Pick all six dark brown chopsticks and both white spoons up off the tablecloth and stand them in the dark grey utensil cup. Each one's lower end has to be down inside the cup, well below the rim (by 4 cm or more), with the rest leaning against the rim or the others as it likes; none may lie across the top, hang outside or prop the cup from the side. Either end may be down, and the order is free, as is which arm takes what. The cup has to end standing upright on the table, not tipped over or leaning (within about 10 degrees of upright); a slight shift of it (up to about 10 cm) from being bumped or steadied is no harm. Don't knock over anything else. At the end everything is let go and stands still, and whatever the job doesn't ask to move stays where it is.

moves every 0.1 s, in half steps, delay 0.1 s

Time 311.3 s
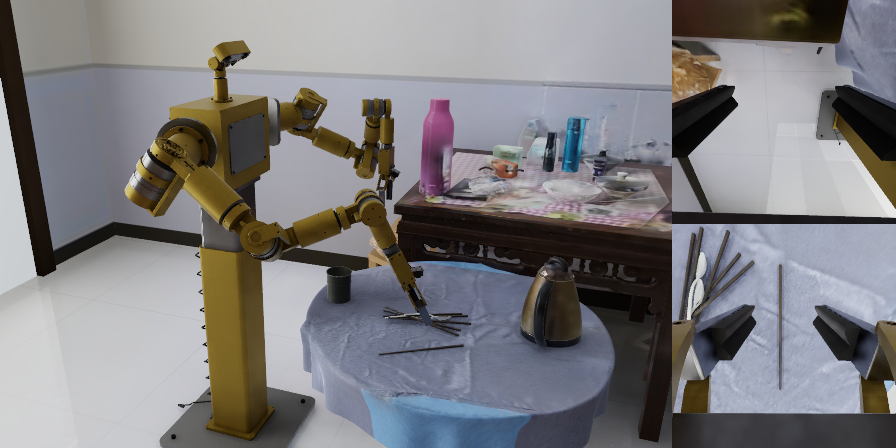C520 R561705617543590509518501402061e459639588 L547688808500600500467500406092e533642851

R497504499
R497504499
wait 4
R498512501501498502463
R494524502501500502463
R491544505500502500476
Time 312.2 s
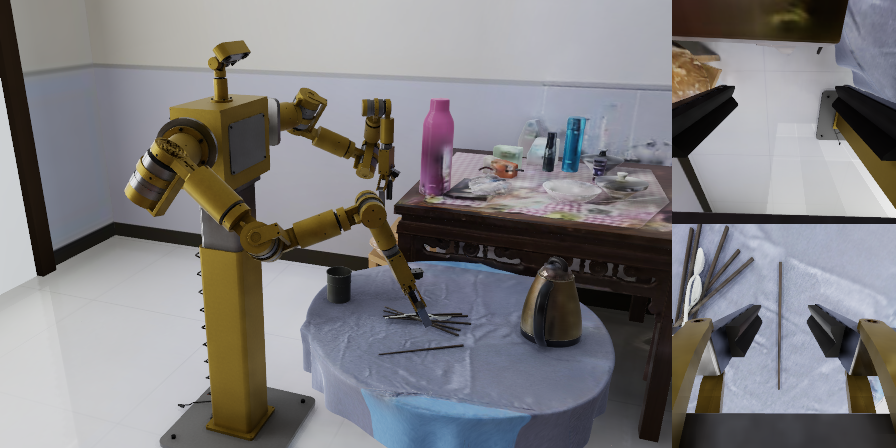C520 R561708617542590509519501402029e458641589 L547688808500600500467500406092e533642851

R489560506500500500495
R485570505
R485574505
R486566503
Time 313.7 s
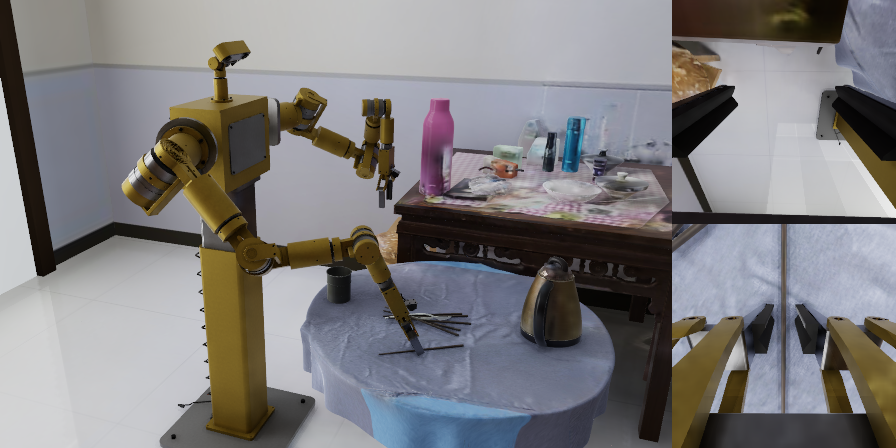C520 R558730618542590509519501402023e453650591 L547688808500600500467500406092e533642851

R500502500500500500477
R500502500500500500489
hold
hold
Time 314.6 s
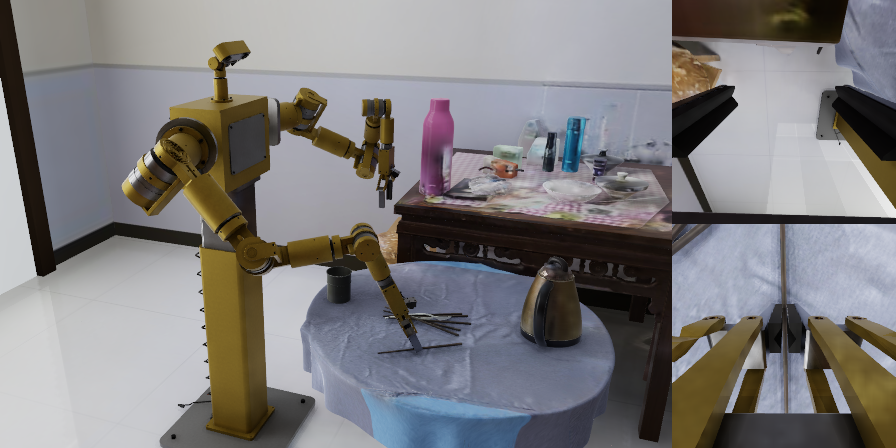C520 R557725618542591509518501402005e454648590 L547688808500600500467500406092e533642851

R482414528513510506496
R468410552524520508496
R455416565532524512496
R448422574536528517496
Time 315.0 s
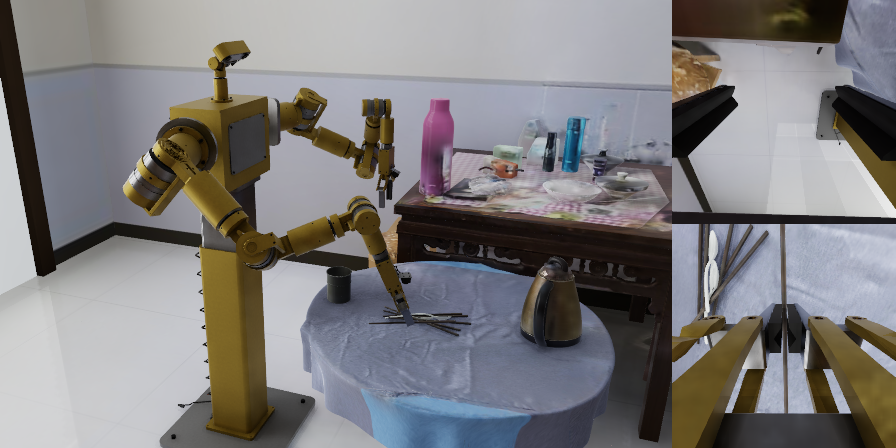C520 R549707629536591519504519402005e456645589 L547688808500600500467500406092e533642851

R447426577535528519496
R444426580533526522496
R443428582532528525496
R443430584533528526496
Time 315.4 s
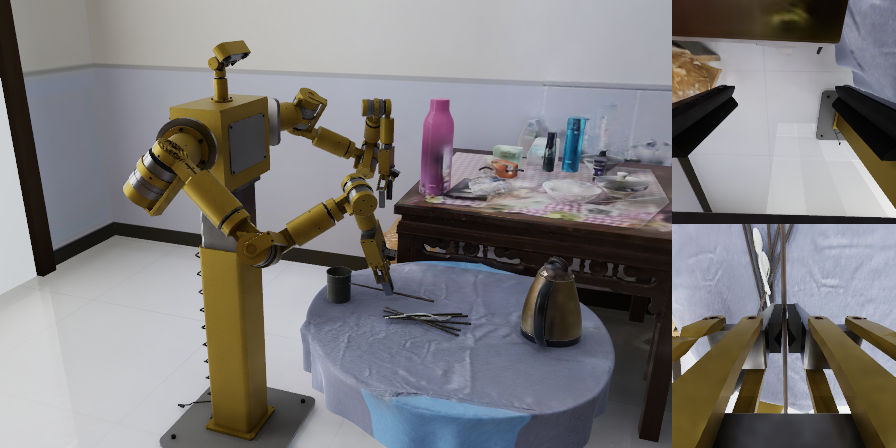C520 R535692645526590535476541412005e458644593 L547688808500600500467500406092e533642851

R438436588534528528496
R437442591533528533496
R434452594532528535496
R431456597531528538496
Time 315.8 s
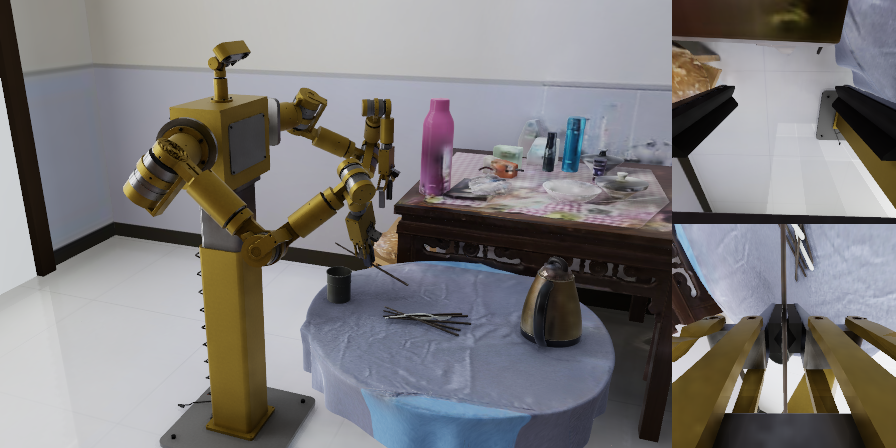C520 R521680664514584553445551434005e460645601 L547688808500600500467500406092e533642851

R427466599530526542496
R426472601529526545496
R426478601528524547496
R426480601526522548496
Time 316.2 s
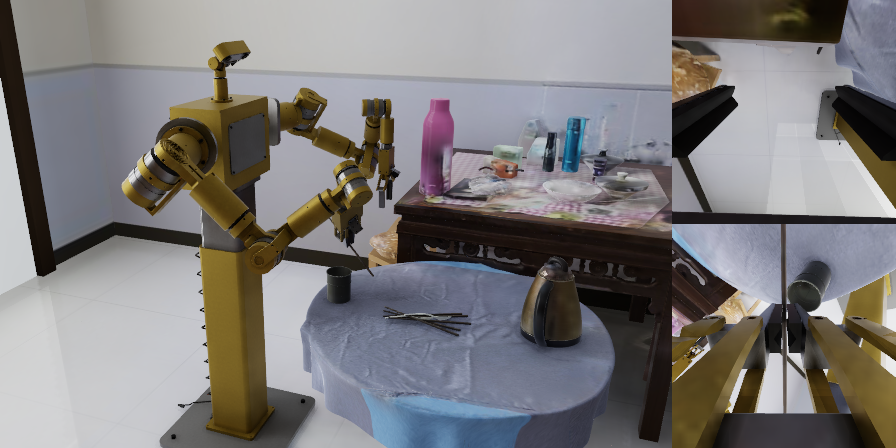C520 R506673685500573568418539458005e458650614 L547688808500600500467500406092e533642851

R436484587521518541496
R444486573517514534496
R461490550511510526496
R474492535508504516496
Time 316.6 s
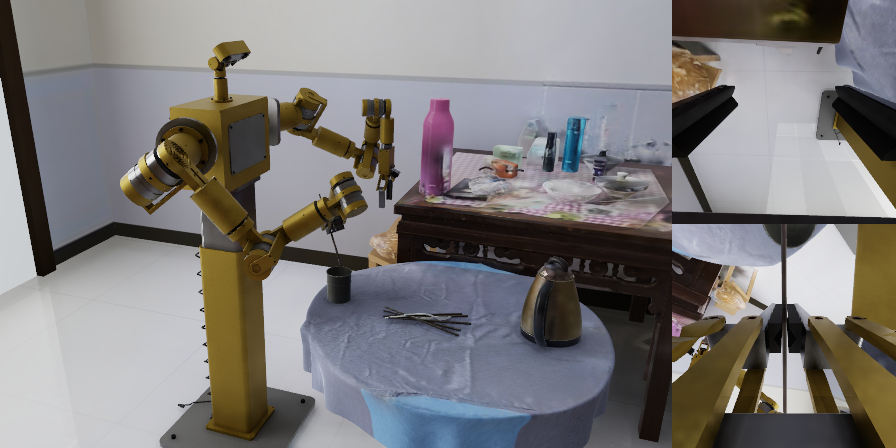C520 R494670700490563577406519473005e454655624 L547688808500600500467500406092e533642851

R489496517503502509496
R498498505
hold
hold
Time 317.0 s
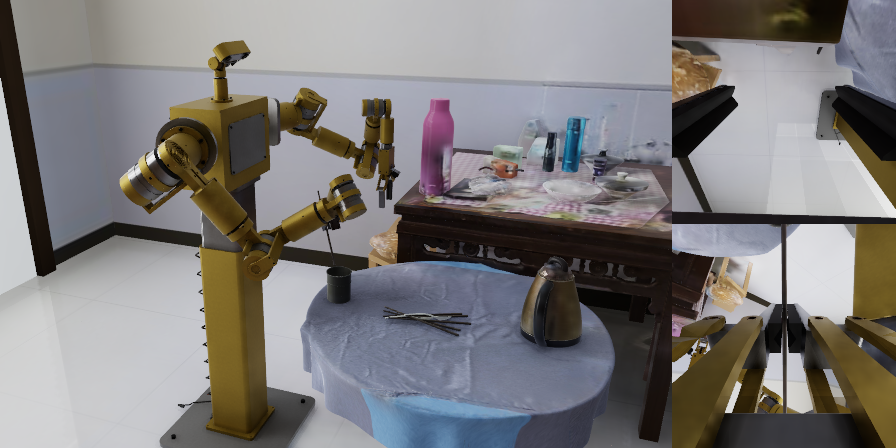C520 R492670702488561578405516474005e453656626 L547688808500600500467500406092e533642851

hold
R503512497
R505524496
R508546493
R513562489
R512570487
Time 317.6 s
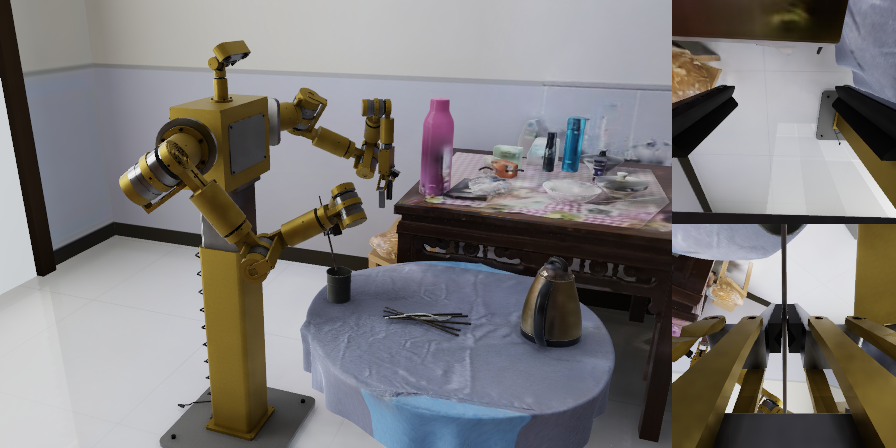C520 R495677701488560579405516474004e451658625 L547688808500600500467500406092e533642851

R512574487
R512570487
R510566488
R507550491
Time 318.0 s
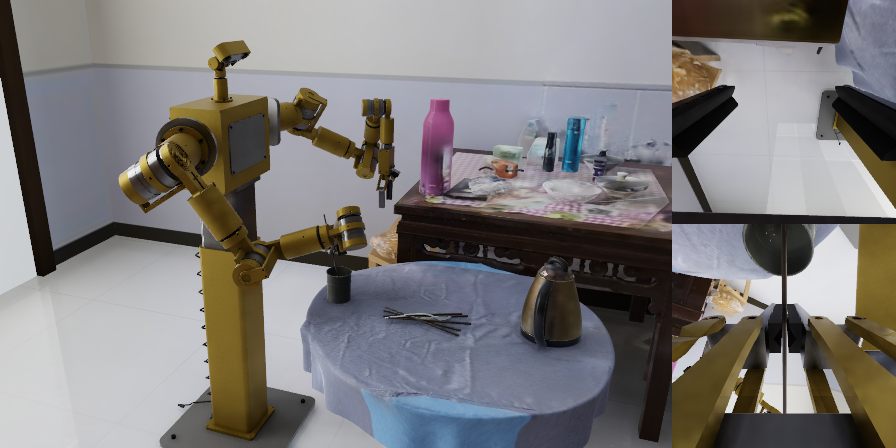C520 R498692699489560579405516474004e448661622 L547688808500600500467500406092e533642851

R504534492
R503516497500500500515
R501506497500500500515
R500502500500500500512
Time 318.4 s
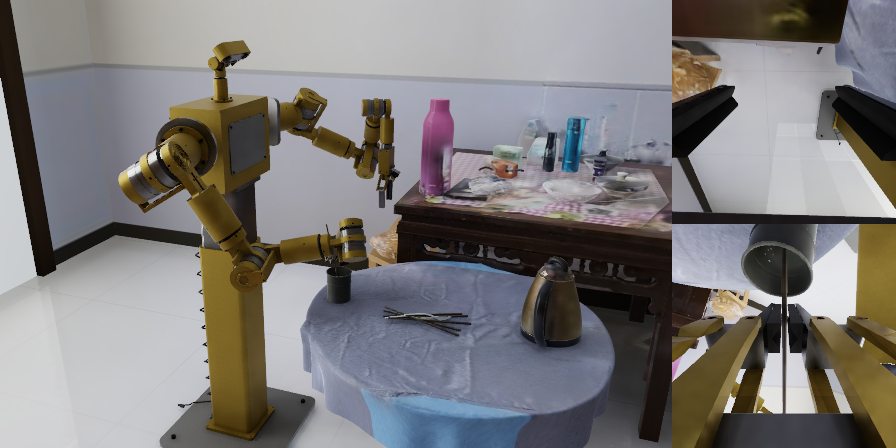C520 R499696698488560579405516474016e447662621 L547688808500600500467500406092e533642851

hold
hold
hold
hold
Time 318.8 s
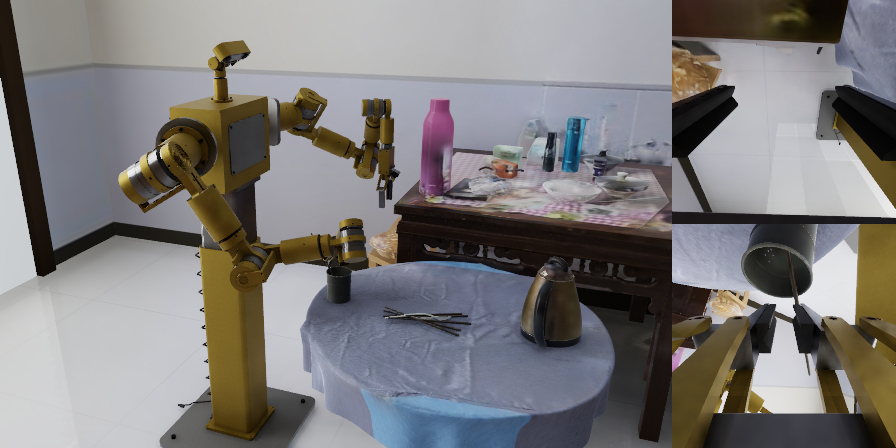C520 R499696698488560579405516474018e447662620 L547688808500600500467500406092e533642851

R506494487500500500505
R511488477500500500505
R527480456498498494513
R540472441498498488511
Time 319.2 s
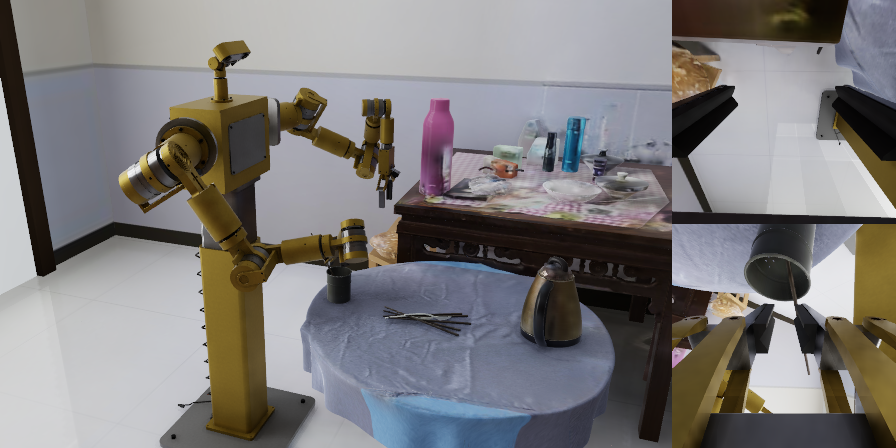C520 R501695693488561578405517473025e449661618 L547688808500600500467500406092e533642851

R564484441490492465511
R580502446480484445506
R580508456475480441505
R576514462470478441500
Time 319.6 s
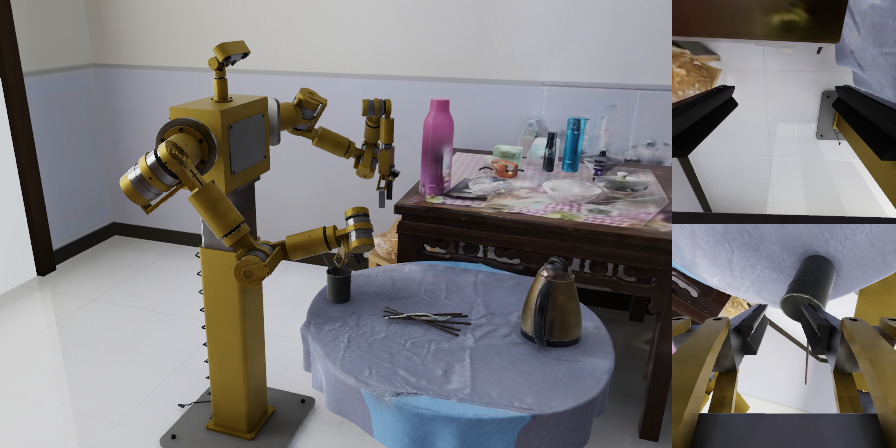C520 R516694682503571570420543459036e453657611 L547688808500600500467500406092e533642851

R573516465468474441500
R573518465465474445500
R575516467462472448500
R573514467458470449500
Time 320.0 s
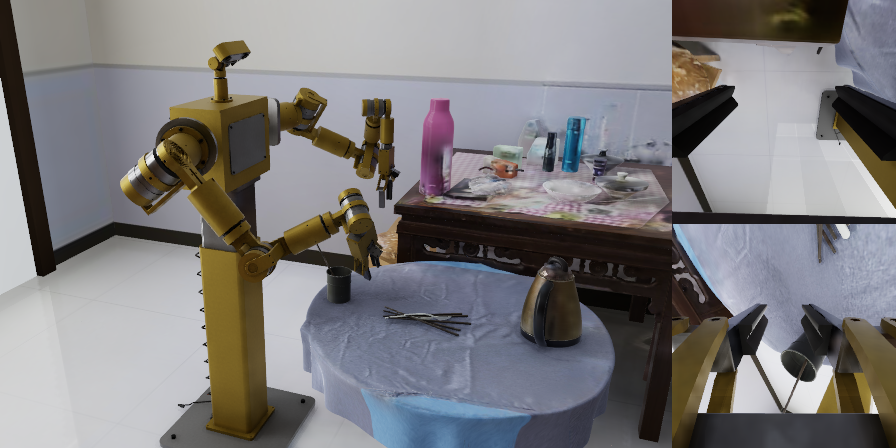C520 R532698675524582552454557432037e454654608 L547688808500600500467500406092e533642851

R573514467456470454500
R573516467453470457500
R574512469450470461500
R572514470449468463500
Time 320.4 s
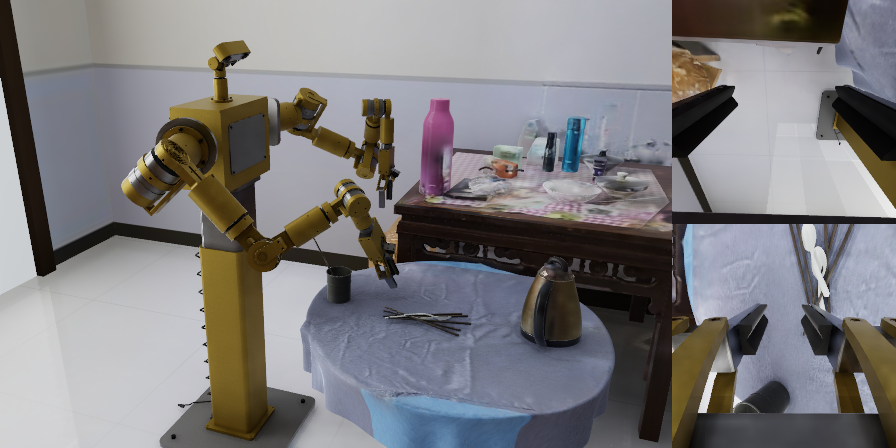C520 R549702667544585529490537408037e456651608 L547688808500600500467500406092e533642851

R569516473449470470500
R564524473448472474500
R543538489469482484500
R516556496487492494500
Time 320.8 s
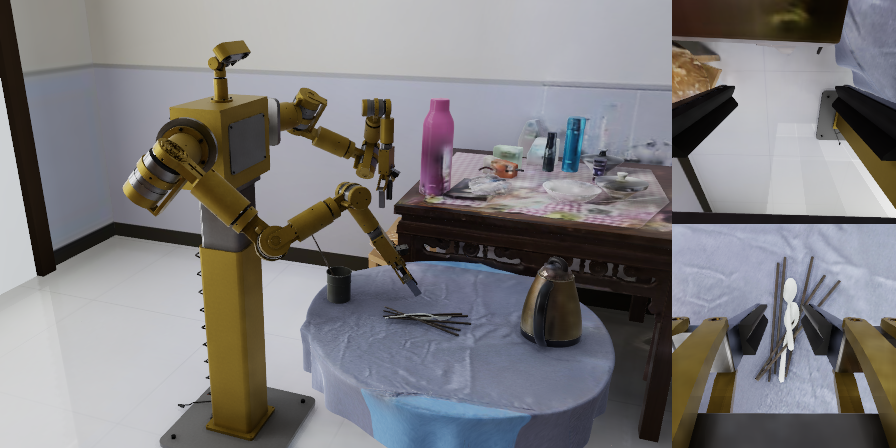C520 R563707661557581511513504401037e458648610 L547688808500600500467500406092e533642851

R504552499493496498500
R496540501
R497518503
R498506501
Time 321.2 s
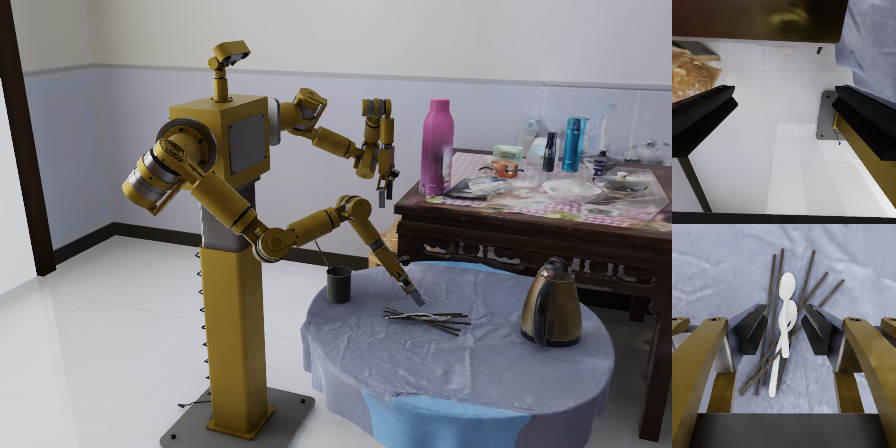C520 R563715661558581509515501401037e457650612 L547688808500600500467500406092e533642851

hold
hold
R500506500500496500488
R501514502500490500488
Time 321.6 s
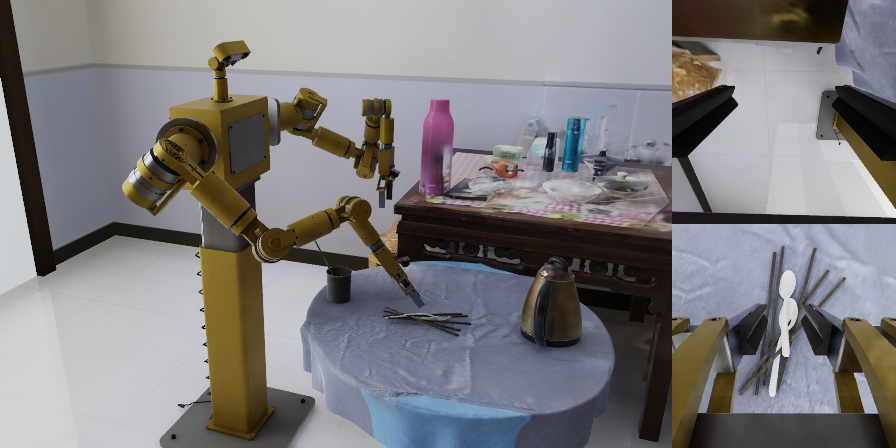C520 R564715662558581509516500401033e456651611 L547688808500600500467500406092e533642851

R500528500500488500492
R501536497500488500500
R499536496
R498532494
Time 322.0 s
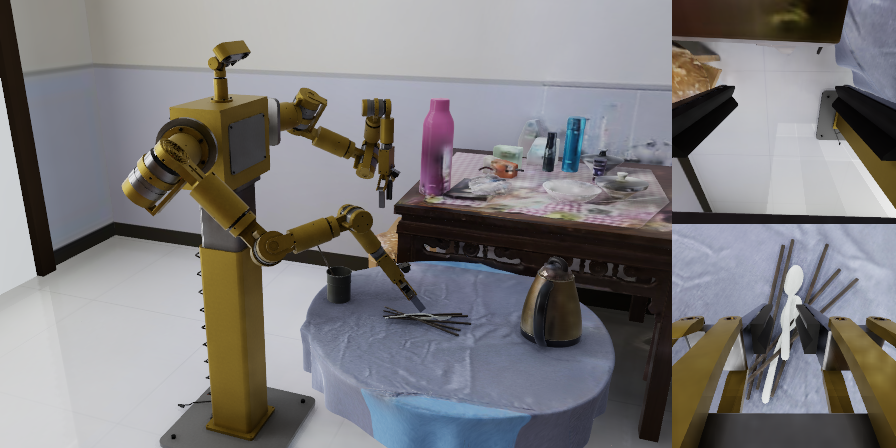C520 R564721662557581514524500403024e455652610 L547688808500600500467500406092e533642851

R497524499
R498518501
R498510501501500502476
R498504501501500502476
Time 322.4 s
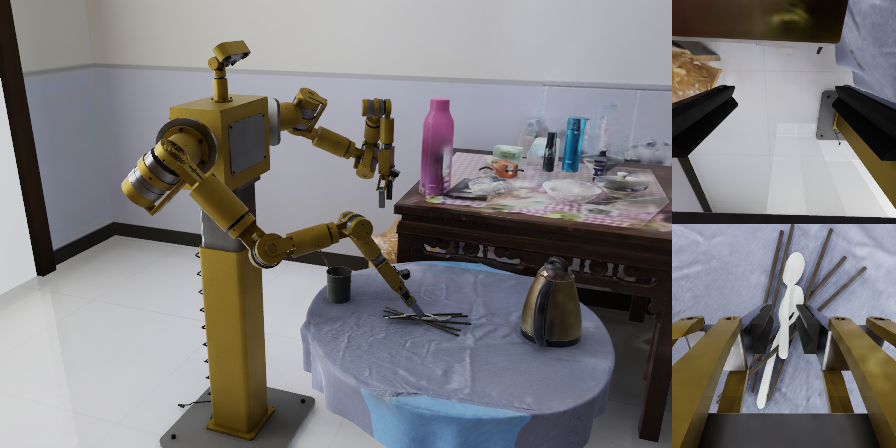C520 R564725661556581514524500403012e454653610 L547688808500600500467500406092e533642851

R500500500500500500488
R500500500500500500491
R500500500500500500491
R500500500500500500491
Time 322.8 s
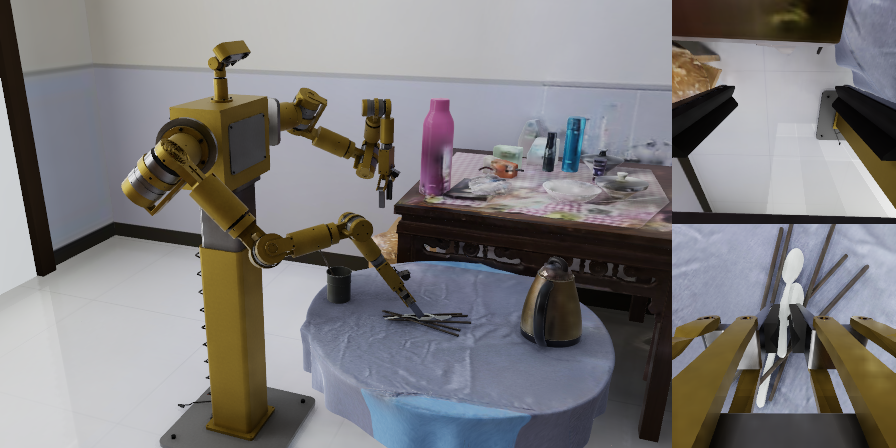C520 R564726661556581514524500403009e455653610 L547688808500600500467500406092e533642851

R500486500
R500470500
R498444501502502499491
R497422503504504501491
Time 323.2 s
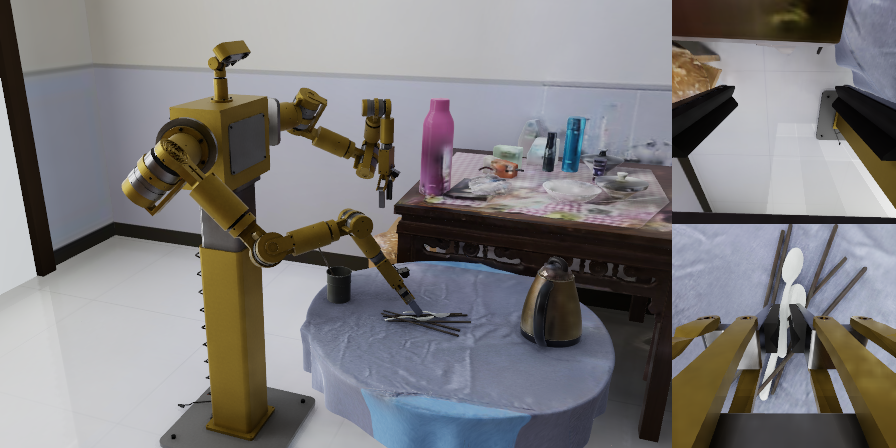C520 R562720662556582514523501403009e456651609 L547688808500600500467500406092e533642851

R477410519519512510491
R455406533530520519491
R441408543537528525491
R431412550542532529491
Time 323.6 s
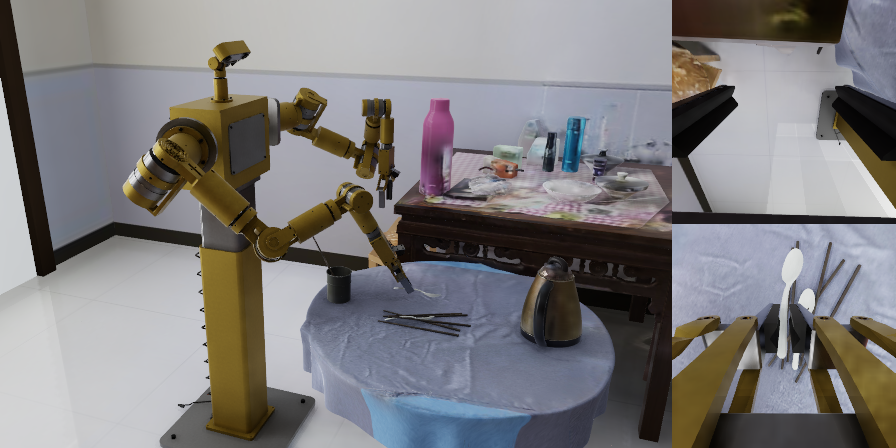C520 R552702667546586523506523403009e459647609 L547688808500600500467500406092e533642851

R425418557542532534491
R422422556540534539491
R417428560539536543491
R417436564538536546491
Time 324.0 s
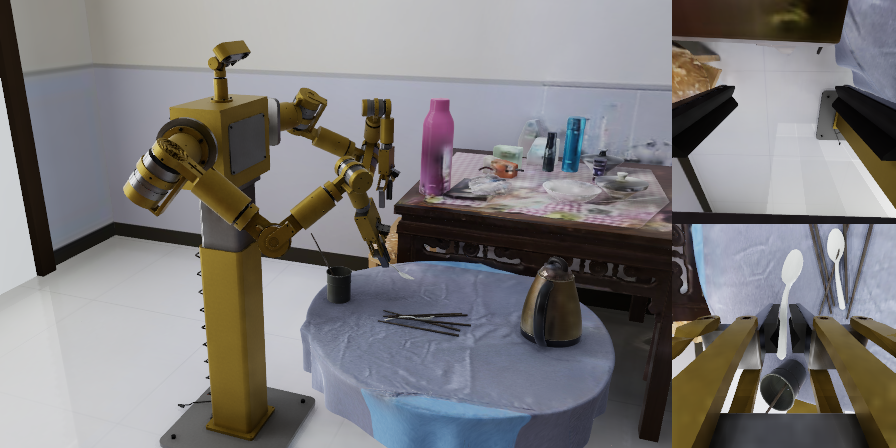C520 R534686679528587540469548418009e462644614 L547688808500600500467500406092e533642851

R415452565535536551491
R414462563532536552491
R412476563526534554491
R412488563525532557491
